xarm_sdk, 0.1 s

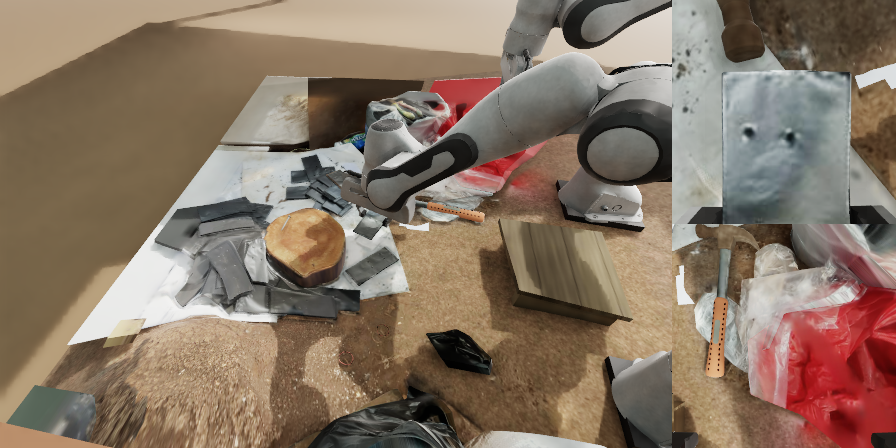R 330 -297 325, 1 -1 -100, 2 -100 1, 78. L 604 -20 65, 1 1 -100, -96 28 -1, 57. Camera 534 683 749, 17 -68 -71, -97 -25 1
right.set_servo_cartesian([329.8, -296.8, 324.7, 179.2, -0.8, 1.2])
right.set_gripper_position(849)
left.set_servo_cartesian([603.6, -20.2, 65.5, -179.4, 0.5, -106.5])
left.set_gripper_position(618)

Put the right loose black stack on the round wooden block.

left.set_servo_cartesian([629.5, 13.3, 132.2, -180.4, 0.1, -107.5])
left.set_gripper_position(566)
